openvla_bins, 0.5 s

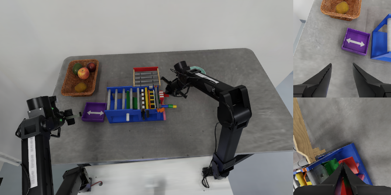R 109 -27 949, -44 28 85, 77 60 21, 0. L -345 86 723, -11 -1 99, 97 -21 11, 35. Camera 865, -1 -57 -82

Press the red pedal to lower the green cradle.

128 126 125 129 128 128 0 128 128 128 128 128 128 100
